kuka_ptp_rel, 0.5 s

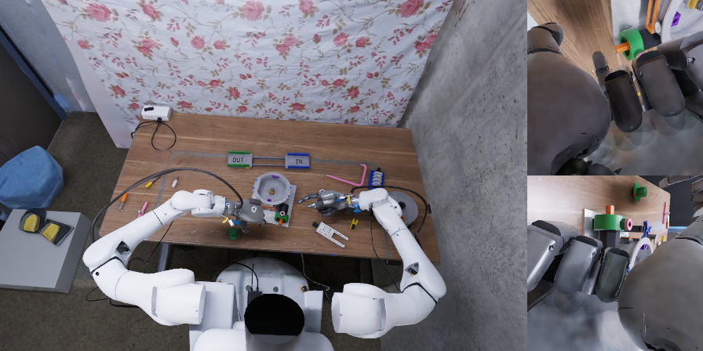R joints -41 -62 -27 -95 42 -19 57, 431 -149 145, -58 81 -14, -53 -24 81, 94, tips -72 -111 227, -73 -228 226, -21 -142 134, -1 -145 130, 17 -145 120. L joints 27 68 46 -125 39 -37 -20, 349 59 117, 20 6 -98, 42 -91 3, 41, tips -79 142 217, -79 194 217, -35 150 115, -15 151 116, 7 157 113. Camera -93 26 1264, 51 0 -86, 5 -100 2

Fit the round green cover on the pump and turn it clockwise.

L: PTP_REL {A1 12.62, A2 13.98, A3 -6.39, A4 0.70, A5 -11.61, A6 5.46, A7 15.36}
L: GRIP(43.2)
